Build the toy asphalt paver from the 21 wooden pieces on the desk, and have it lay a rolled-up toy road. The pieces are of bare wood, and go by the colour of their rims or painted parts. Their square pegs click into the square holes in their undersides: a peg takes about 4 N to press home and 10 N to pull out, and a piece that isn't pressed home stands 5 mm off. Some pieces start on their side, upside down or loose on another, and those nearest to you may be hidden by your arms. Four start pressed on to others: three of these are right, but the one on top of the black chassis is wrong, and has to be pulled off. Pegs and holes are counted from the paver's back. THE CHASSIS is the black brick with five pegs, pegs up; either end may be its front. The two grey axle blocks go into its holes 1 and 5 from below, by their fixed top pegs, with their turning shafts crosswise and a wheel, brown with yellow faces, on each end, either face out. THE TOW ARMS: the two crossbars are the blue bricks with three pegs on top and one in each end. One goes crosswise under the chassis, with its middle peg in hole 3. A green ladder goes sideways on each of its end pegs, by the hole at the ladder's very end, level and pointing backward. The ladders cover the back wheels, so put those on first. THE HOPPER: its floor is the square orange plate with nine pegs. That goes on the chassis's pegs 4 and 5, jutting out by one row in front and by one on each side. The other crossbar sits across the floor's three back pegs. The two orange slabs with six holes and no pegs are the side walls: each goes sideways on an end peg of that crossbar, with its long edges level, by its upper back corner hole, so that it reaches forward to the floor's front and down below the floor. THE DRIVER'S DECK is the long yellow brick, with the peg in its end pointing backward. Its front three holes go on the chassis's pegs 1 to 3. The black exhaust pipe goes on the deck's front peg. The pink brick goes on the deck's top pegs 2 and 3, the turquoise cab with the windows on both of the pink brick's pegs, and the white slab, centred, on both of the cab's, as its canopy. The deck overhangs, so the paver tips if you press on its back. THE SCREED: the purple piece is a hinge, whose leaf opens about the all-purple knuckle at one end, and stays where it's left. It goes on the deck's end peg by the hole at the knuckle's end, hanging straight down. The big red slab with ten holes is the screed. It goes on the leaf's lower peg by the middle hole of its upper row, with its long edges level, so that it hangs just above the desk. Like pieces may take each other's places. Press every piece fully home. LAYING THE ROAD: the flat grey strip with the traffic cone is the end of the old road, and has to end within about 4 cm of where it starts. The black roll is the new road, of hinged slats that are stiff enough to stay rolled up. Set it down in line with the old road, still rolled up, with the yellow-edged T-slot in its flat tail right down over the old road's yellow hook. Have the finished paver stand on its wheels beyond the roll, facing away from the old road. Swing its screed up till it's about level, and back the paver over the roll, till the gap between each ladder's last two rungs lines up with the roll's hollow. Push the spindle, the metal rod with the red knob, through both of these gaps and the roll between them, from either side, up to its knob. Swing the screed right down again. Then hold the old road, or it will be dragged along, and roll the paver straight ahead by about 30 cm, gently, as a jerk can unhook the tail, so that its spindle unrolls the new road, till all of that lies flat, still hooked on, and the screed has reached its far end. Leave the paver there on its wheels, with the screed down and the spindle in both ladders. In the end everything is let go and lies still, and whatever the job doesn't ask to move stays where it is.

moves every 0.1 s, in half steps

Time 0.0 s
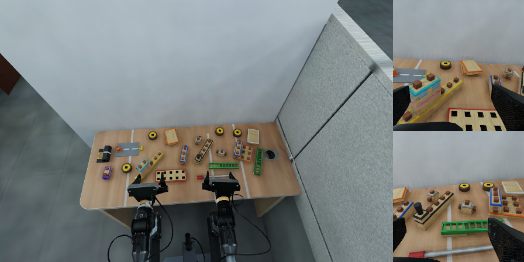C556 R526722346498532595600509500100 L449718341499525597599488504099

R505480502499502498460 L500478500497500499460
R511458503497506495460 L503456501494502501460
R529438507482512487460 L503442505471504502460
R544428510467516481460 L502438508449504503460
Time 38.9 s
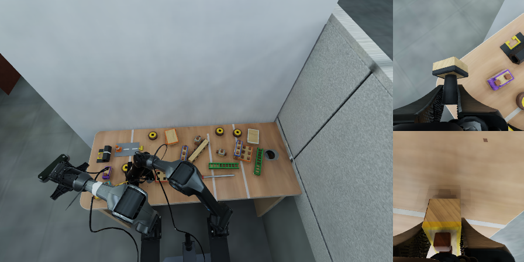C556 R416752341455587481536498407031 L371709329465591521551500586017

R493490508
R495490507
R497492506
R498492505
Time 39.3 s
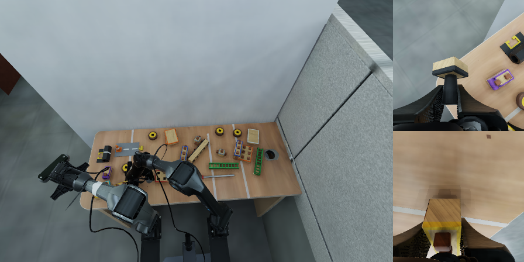C556 R415752342454587482535499406031 L371709329465591521551500586017

R499494503
R499494503
R499496503
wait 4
R500504500
R500508500499498503490
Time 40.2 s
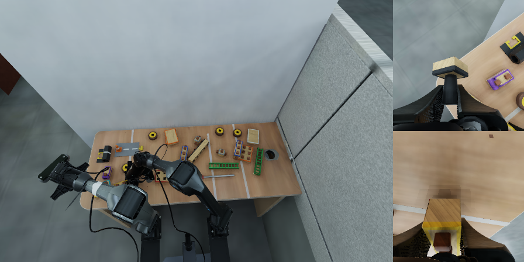C556 R415751342453587482535500406031 L371709329465591521551500586017

R500514500497498504490
R502518499
R502522499
R503526496
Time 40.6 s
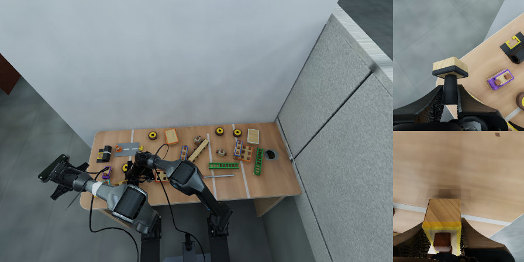C556 R415752342451585482536500407031 L371709329465591521551500586017

R503528496
R505528497
R505526497
R504526495
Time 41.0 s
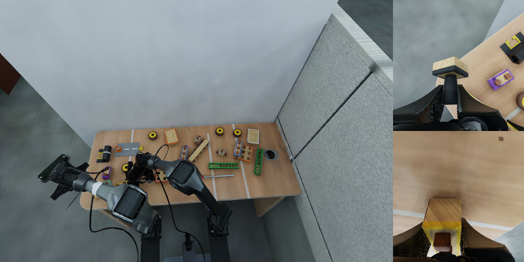C556 R415754342451585482536500407031 L371709329465591521551500586017

R504522495
R504520495
R505520497
R505520497
R505522497
R505520497
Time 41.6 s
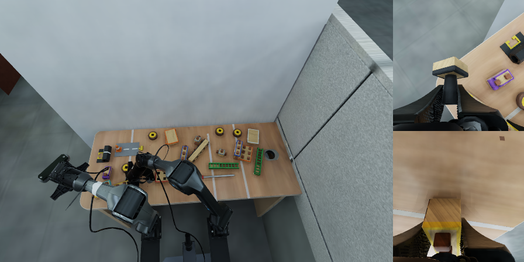C556 R415754342451585482536500407031 L371709329465591521551500586017

R500500500500500500490
hold
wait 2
R500502500500500500523
R500502500500500500523
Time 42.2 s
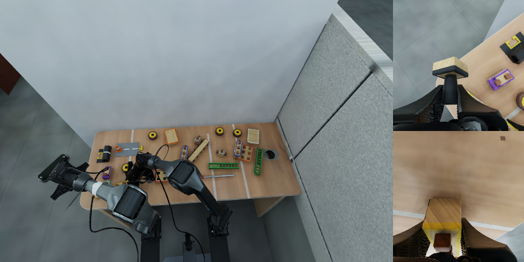C556 R414754343450585482535501407042 L371709329465591521551500586017

R500500500500500500519
hold
R503498496
R503498496
hold
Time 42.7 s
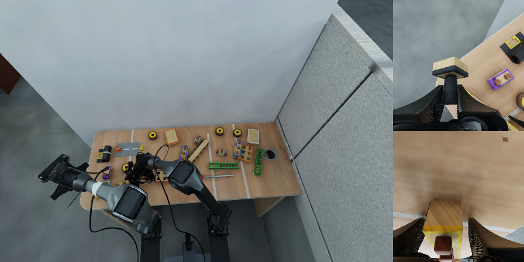C556 R415755343450585482535501406053 L371709329465591521551500586017

hold
hold
R512476505 L512496505489516506490
R525456509 L523492508479534511490
R539444513502498499500 L543486513459564525490
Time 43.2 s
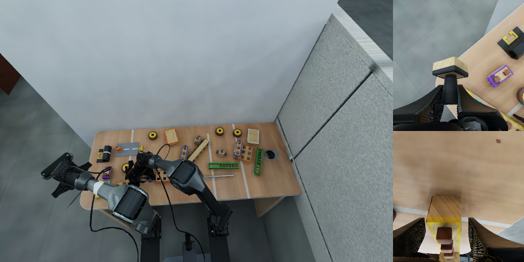C556 R416751343450585482535501407053 L373709330465592520560506580017

R546446514503496496500 L559480511444584535490
R553462510505492493500 L566476512436596542490
R558476507506490490500 L566474512433600543490
R576482506511486487500 L566476512433600543490
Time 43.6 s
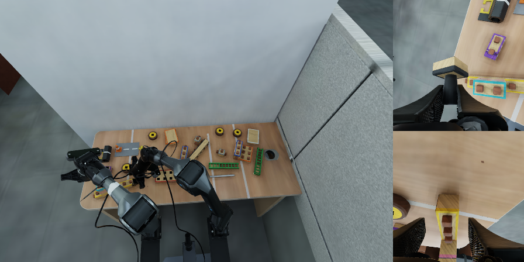C556 R423744345452586483538503408053 L383706334456589513585537539017

R591484508516482484500 L566476512433600543490
R618478511523474479500 L567496509429598541490
R637474514526468477500 L567514509426598540490
R650470516529464473500 L564540509424596541490
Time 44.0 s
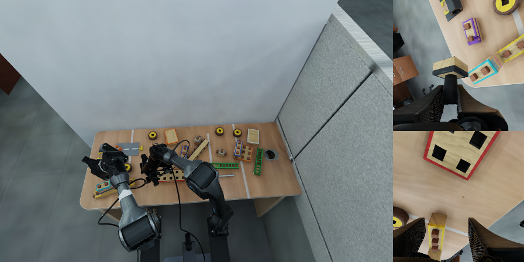C556 R439740347461591487549508413053 L395706338443582512577557471017

R653470517529462473500 L562554510424594541490
R654470516530462472500 L561562512424594541490
R654470516530462472500 L562564514424594541490
R654470516530464472500 L561562517427594542490
